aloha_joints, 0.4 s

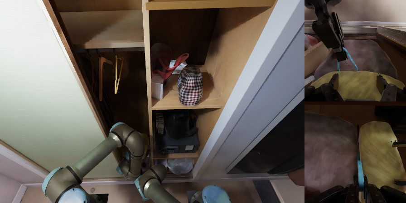R joints 129 42 39 -80 115 -89, 465 112 408, 97 25 0, 0 0 100, 9. L joints 53 11 93 -207 -81 -36, 484 152 484, 27 0 -96, 0 100 0, 70. Camera -122 -42 1962, 69 0 -73, -3 -100 -2
[0.917, 0.188, 1.629, -3.620, -1.407, -0.623, 0.80, 2.258, 0.730, 0.674, -1.401, 2.011, -1.558, 0.10]

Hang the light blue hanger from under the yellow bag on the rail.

[0.916, 0.188, 1.629, -3.620, -1.407, -0.623, 0.79, 2.261, 0.728, 0.683, -1.409, 2.014, -1.558, 0.00]
